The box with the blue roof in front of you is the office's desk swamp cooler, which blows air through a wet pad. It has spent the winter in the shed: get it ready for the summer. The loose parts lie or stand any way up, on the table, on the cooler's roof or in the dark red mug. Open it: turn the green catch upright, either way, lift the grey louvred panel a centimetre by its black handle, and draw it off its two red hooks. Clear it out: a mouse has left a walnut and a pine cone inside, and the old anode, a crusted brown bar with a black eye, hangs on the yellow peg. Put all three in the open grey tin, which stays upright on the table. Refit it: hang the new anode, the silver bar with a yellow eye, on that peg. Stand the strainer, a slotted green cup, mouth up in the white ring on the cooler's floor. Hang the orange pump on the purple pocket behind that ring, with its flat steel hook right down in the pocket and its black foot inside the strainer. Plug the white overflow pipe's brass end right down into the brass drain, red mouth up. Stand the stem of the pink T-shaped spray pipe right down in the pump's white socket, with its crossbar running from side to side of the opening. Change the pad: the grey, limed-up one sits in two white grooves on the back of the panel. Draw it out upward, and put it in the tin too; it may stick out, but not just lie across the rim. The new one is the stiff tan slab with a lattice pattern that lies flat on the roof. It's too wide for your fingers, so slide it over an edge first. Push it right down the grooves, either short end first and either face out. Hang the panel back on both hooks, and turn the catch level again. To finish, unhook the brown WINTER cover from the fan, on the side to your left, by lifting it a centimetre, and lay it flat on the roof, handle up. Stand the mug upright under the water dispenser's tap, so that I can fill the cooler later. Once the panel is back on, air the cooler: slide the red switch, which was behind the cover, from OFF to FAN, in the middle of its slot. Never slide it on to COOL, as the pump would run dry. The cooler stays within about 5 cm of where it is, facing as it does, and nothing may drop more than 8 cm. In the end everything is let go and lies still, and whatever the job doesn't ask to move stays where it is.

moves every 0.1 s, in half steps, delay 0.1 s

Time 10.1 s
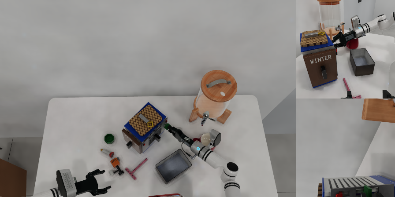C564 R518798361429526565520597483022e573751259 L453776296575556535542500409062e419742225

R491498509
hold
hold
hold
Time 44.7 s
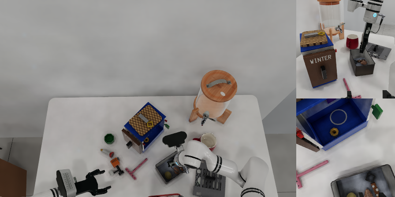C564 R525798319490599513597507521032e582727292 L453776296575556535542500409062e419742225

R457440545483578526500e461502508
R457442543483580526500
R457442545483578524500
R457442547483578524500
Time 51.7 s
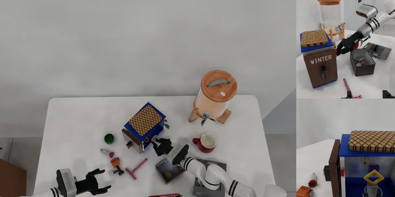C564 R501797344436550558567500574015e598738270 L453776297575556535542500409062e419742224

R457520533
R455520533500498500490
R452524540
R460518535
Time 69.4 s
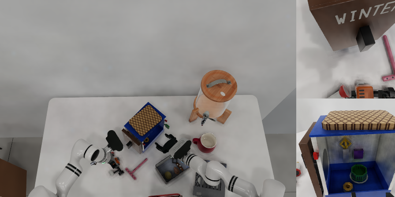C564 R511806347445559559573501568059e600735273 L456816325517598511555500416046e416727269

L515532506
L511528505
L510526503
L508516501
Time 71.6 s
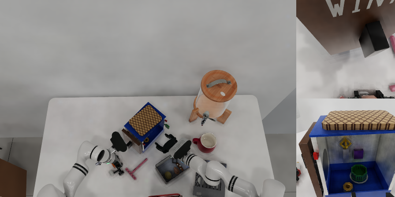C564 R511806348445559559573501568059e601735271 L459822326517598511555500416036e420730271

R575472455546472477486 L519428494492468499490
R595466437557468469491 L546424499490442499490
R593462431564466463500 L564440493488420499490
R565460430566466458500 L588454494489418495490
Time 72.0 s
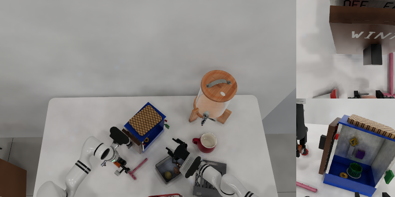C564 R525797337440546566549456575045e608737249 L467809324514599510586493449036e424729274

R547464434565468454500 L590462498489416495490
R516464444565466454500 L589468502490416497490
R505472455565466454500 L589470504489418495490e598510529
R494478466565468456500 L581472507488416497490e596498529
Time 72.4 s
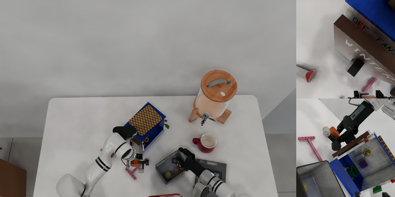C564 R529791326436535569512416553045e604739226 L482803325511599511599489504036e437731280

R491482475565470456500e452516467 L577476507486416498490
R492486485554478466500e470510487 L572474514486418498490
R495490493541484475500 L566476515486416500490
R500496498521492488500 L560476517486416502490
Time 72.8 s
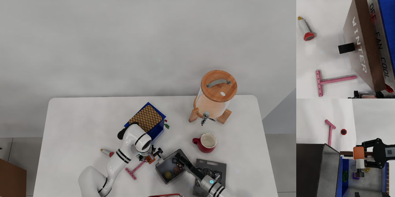C564 R527787321430523568475403507045e595741219 L498798328507600505569492572036e457726286

L557476520486418500490e572432530
L545480521490434501490e553434526
L533480522494450501490
L518486514498476500490
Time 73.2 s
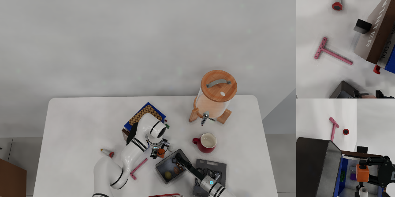C564 R527787321430522567474403505045e594742219 L506795331505600499525500597036e469716291

L507492507
hold
hold
hold
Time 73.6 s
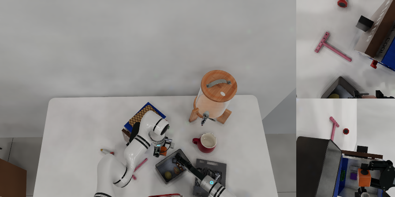C564 R527787321430522568474403505045e593743220 L507794332505600499523500597036e471713291

R472508517
R443518533
R430514536500498504500
R438512535
R453510533e491516543
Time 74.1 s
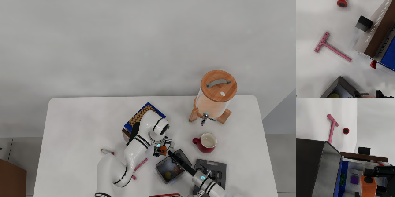C564 R518790327430522568475403505045e590746225 L507794332505600499523500597036e471713291

R461508529e499510540
R479504514
R490500503
hold
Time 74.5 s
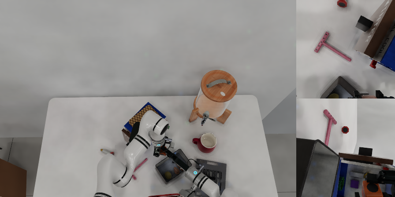C564 R512792332430522568475403505045e588748231 L507794332505600499523500597036e471713291

hold
hold
hold
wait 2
R500500500500500500460
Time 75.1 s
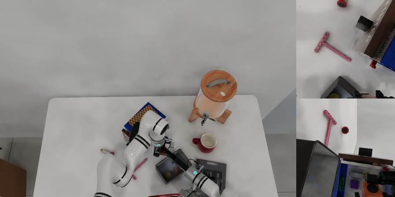C564 R512792332429522567475403505045e588748231 L507794332505600499523500597036e471713291

R500500500500500500460
R500500500500500500468
R500500500500500500471
R500500500500500500471
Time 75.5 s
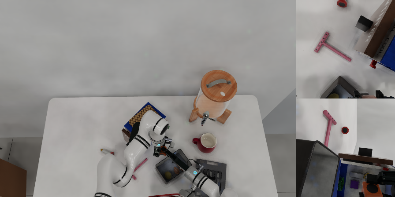C564 R512792332429521568475403505030e588748231 L507794332505600499523500597036e471713291

R500500500500500500471
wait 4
L500500500500500500514
L500500500500500500514
L500500500500500500512
hold
hold
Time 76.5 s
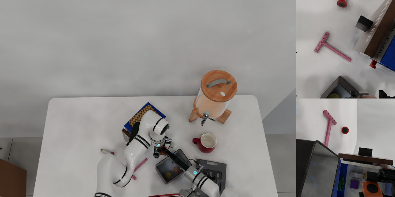C564 R512792332429522568475403505030e588748231 L507794332505600499523500597048e471713292

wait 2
L498470498502500498500
L496438498504502498500
R501504510474512517490 L485450490517514490500
R502508520450524534490 L478476480530526482500
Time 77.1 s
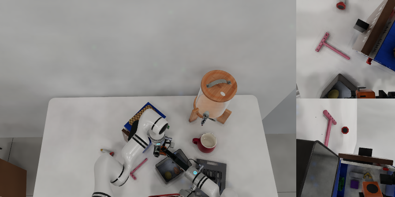C564 R512793332431524568481403515030e590748233 L508784332510599506528491596048e464718290

R501504524442526541490 L466506464532528480500
R503508524438526543490 L470516463534528480500e378582437
R503508524438528541490 L474516465534528478500e377564425
R501506524438528541490 L470512469534528478500
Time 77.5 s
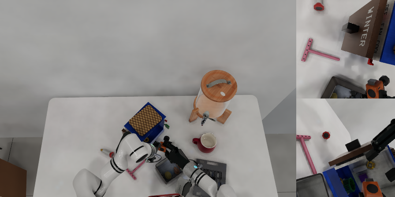C564 R513794337437534569520420557030e598745242 L504784326528592527546462580048e444733279

R499506524438526543490 L471510477528520483500
R501508526437526543490 L478510480521514488500
R501506526436528541490 L487508491511508493500
R501504524438526541490 L492506497
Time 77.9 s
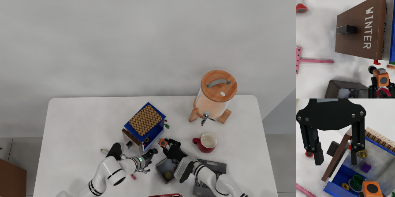C564 R514797342438546564554467577030e605739256 L500786322540584537551446567048e430740266

R500502520451520534490 Le489492505
R502504520463516526490e505476542 Le491490507
R499502510479508514490e500490520
R500500504494504505490
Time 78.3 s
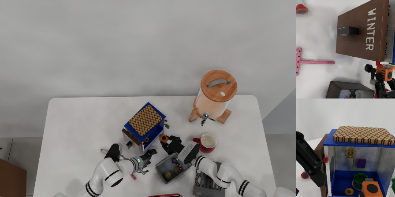C564 R513798345435550557566499575030e607734266 L500786322541583537551446567048e428740265

hold
hold
hold
hold
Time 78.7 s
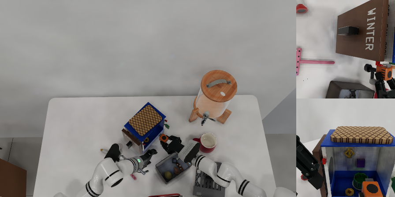C564 R514797345436550558567500574030e605735267 L500786322541584537551446567048e428740265

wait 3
R478500521
R456500541
R461496533
R459498533502498500490
R455504543
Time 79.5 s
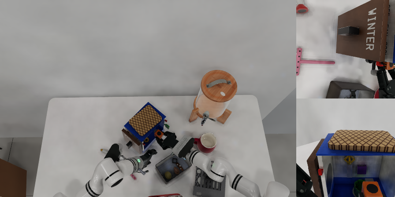C564 R507798352436550558567500574030e600735273 L500786322541584537551446567048e427739265

R460498535
R459496533
R454504541502500500490
R448504542
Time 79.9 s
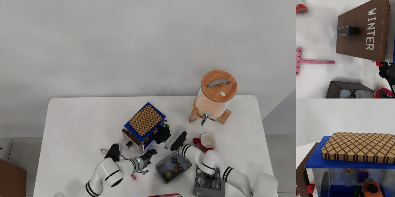C564 R499799360436550559567499574030e592735280 L500786322541584537551446567048e427739265

R454504535
R472502523
R478504517
R479512514
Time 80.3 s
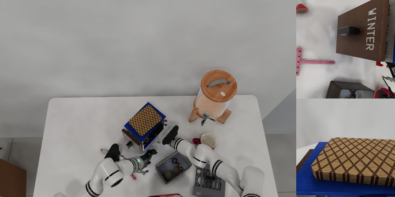C564 R492800365436549559567499574030e583735285 L500786322541584537551446567048e427739265

R485508510
R492508501
R496512500
R496514498
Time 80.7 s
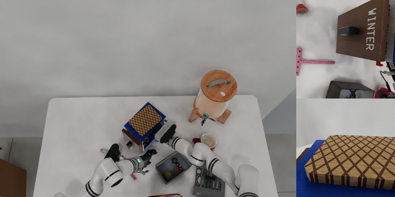C564 R491802367436549559567499574030e580735286 L500786322541584537551446567048e427739265

R496512498
R496508498
R498510500
R498512500
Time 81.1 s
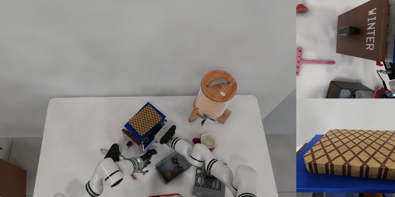C564 R491805366436549559567499574030e578736285 L500786322541584537551446567048e427739265

R498514500
R498508500
hold
hold
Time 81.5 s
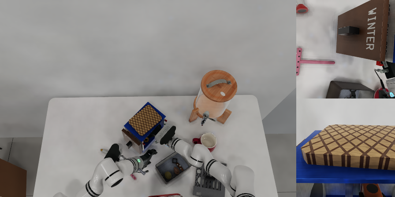C564 R491806367435549559567499574030e577736285 L500786322541584537551446567048e427739265

hold
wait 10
R498502498500500500514 L459514491493496507482
R498502498500500500512 L418528483486494516482
R514490484500500500510 L380540489481488524488
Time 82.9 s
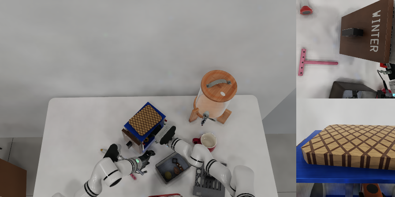C564 R490806366435549559567499574040e579737284 L493789320536587534552451570033e425738265

R535480472 L371544499479484527500
R556484459 L369544517477482531500e496484521
R567494450 L374542528478480533500e512482537
R574500445 L388538543478480535500
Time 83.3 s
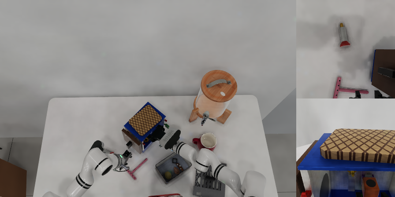C564 R498802358435548558566499575040e589738278 L466798323513597522550475583031e423733269

R574504443 L391536555476482537500
R561508451 L418522558479488531500
R548508460 L447512548483492524500
R524504479 L481504528491496511500
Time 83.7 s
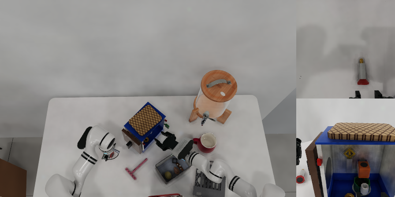C564 R510802349435549559567499574040e599738269 L448804332490599506543499590031e429726281

R509504493 L501500510
hold
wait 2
L489534505
L475568513
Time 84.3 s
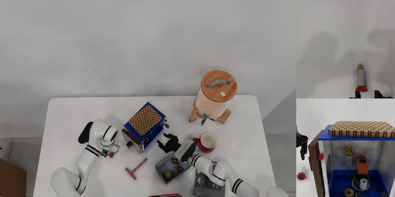C564 R511803348435549559567499574040e601738267 L447806335489599505544500590031e433725284

L473578511500502500500
L481572508
L489560505
L494548503
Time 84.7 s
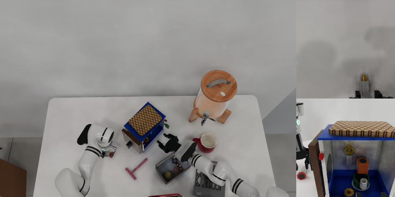C564 R511803348435549559567499574040e601738267 L442821336489599505544500590031e435727283

L500524502
L500508500
hold
hold
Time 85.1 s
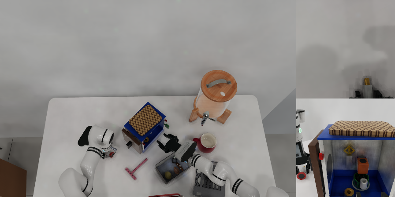C564 R511803348435549559567499574040e601738267 L442824337489599505544500590031e437728284

hold
hold
L500500500500500502469
L500500500500500500469
L502500500500500500482
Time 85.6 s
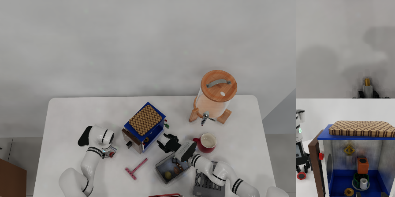C564 R511803348435549559567499574040e601738267 L442824337489599506545500589017e437728283

L500500500500500500485
L500500500500500500485
L500500500500500500485
R493488460486508518500 L521468492501486492490
R485476421472514537500 L544438483502474482490
R482468397461520551500 L571440470505456469490
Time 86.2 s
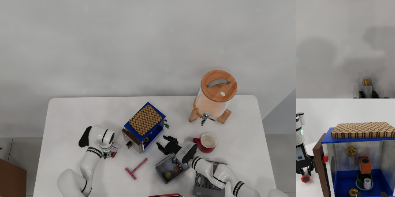C564 R509800340432546557569515571040e603739260 L448818336495600506536496593016e435729281

R483470389458522553500 L590456458504440461490
R483468387460522553500 L603462448503438455490
R483470389460520553500 L605462450503438455490
R486474411467516544500 L605464450503438455490
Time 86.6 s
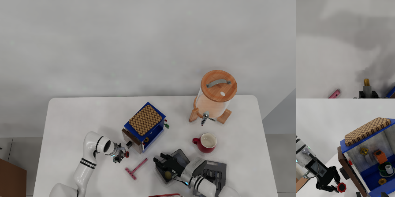C564 R505793318425534556564559550040e606740243 L468808328521597514488488599016e431737269

R491482435475514531500 L605464452505440455490
R496490468488508515500 L586472460504450463490
R497496490497502506500e502498498 L569478468503460472490
L536488484502480484490
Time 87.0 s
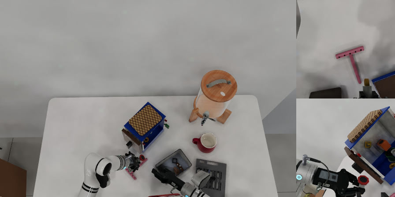C564 R504790309423530557557572540040e606740235 L486801320537588528450493586016e435747255

L513498492499496494490e495502489
Le486496504
hold
hold
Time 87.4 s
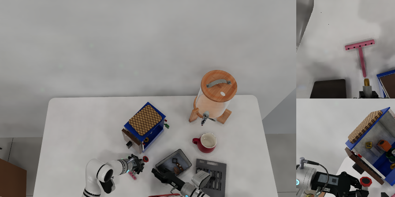C564 R503791309423530557557572540040e605740236 L488801319539588529449495586016e436748252

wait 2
R478506523
R455512547500502498500
R446508554
R449506548
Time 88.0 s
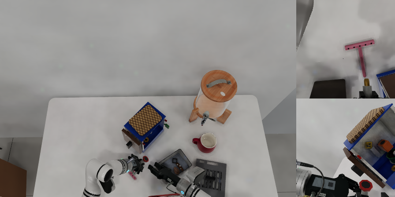C564 R497793316424531557558571539040e600744240 L488801319539588529448495586016e436748252

R460508537
R465508528
R480504516
R493498507
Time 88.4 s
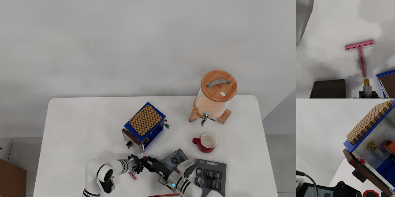C564 R490795322424531557558571539040e594747244 L488801319539588529448495586016e436748252

hold
hold
hold
R498498502500500500460
R498498500500500500460
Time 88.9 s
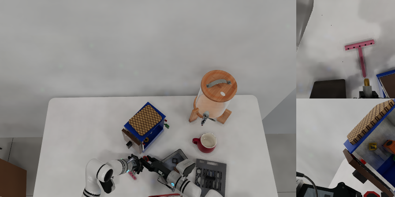C564 R490795322424531557558571539035e594747245 L488801319539588529448495586016e436748252

R498498500500500500471
R498498500500500500471
R498498500500500502471
hold
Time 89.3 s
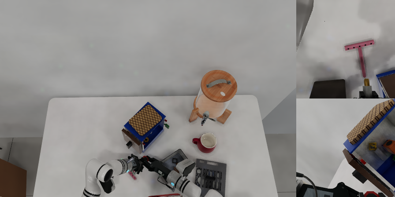C564 R490795322424531557558571539030e594747245 L488801319539588529448495585016e436748252

hold
hold
hold
L500500500500500500514
L500500500500500500514
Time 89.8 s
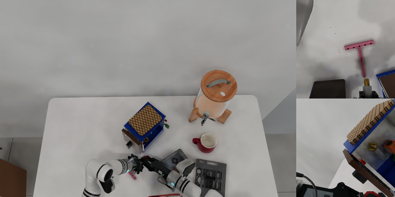C564 R490795322424530557558572539030e594747245 L488801319539588529448495585017e436748252

L500500500500500500512
R502504498
R502504500
R502504500
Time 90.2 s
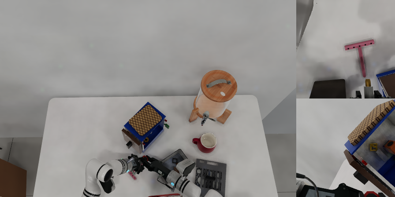C564 R490794322424530557558572539030e594747245 L488801319539588529448495586028e435748252

hold
L489474491
L478448484
R516502518516492478490 L482438484514520496500
R532502537529484458490 L492440485525538493500e435480477
R542496554537480452490 L498452486527542489500e436478469
